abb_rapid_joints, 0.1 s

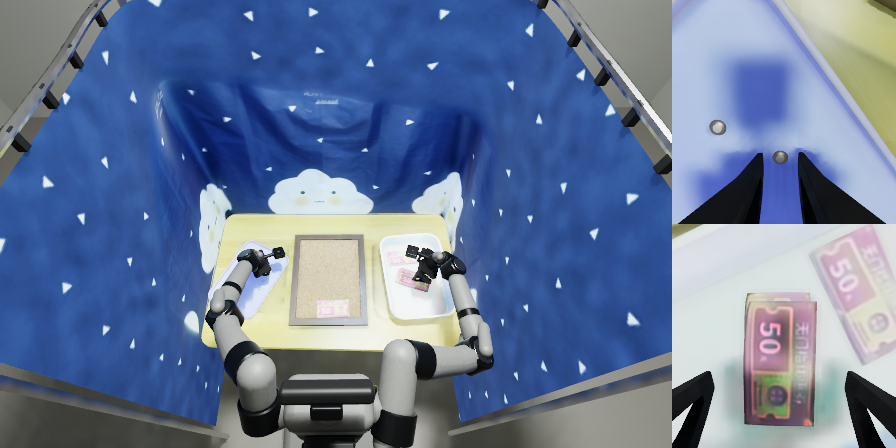R joints -22 55 -15 -90 -3 19 -74, 504 -337 93, 14 40 -90, 94 -35 -1, 82. L joints -51 28 -55 -48 2 24 -56, 549 266 21, 7 -15 -99, -92 -40 0, 22. Camera -112 -25 1343, 56 0 -83, -2 -100 -1
T_ROB_R: MoveAbsJ [-21.6,54.8,-15.1,-90.1,-3.0,18.9,-74.3], vmax, fine, tool0;
T_ROB_R: g_MoveTo 82.0;
T_ROB_L: MoveAbsJ [-50.5,28.0,-54.9,-48.5,2.0,23.8,-56.3], vmax, fine, tool0;
T_ROB_L: g_MoveTo 21.9;

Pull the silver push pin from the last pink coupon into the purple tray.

T_ROB_R: MoveAbsJ [-21.2,55.2,-15.4,-91.3,-2.7,19.7,-74.1], vmax, fine, tool0;
T_ROB_R: g_MoveTo 82.6;
T_ROB_L: MoveAbsJ [-50.9,28.4,-55.3,-49.1,2.4,24.0,-56.5], vmax, fine, tool0;
T_ROB_L: g_MoveTo 22.3;
